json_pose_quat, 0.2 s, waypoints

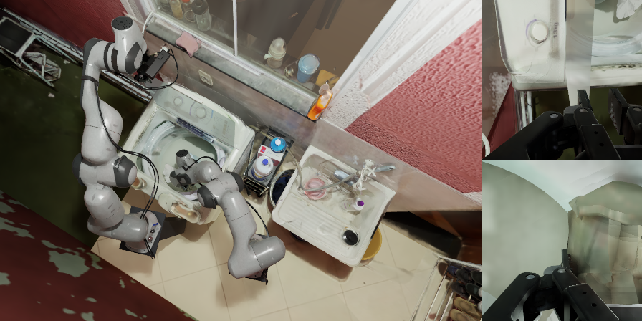R 265 168 71, -46 -7 -88, -83 39 40, 51. L 660 318 750, -7 2 -100, -95 31 8, 22. Camera 162 -201 1899, 19 4 -98, 21 -98 0
{"right": {"position": [0.265, 0.168, 0.071], "rotation": [0.218, 0.543, -0.805, -0.102], "gripper": 0.051}, "left": {"position": [0.660, 0.318, 0.750], "rotation": [0.023, 0.588, -0.808, -0.032], "gripper": 0.022}}

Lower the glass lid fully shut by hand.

{"right": {"position": [0.265, 0.168, 0.072], "gripper": 0.075}, "left": {"gripper": 0.000}}
